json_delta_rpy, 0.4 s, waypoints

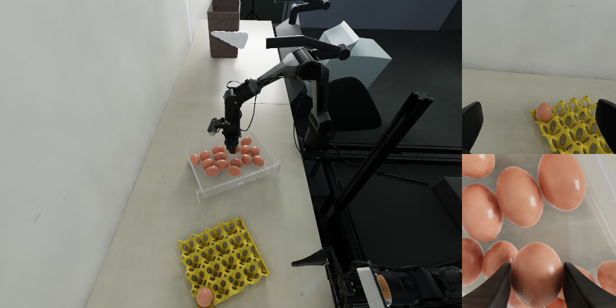R 349 -223 81, -4 7 -100, -15 -99 -6, 42. L 185 309 224, 99 8 -12, 9 -99 5, 98. Camera 330 399 736, 3 -66 -75, -100 -5 0

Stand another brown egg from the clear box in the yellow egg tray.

{"right": {"position": {"x": 1.7, "y": 8.7, "z": 29.5}, "rotation": {"roll": -4.7, "pitch": -11.2, "yaw": 4.4}, "grip": 0.36}}
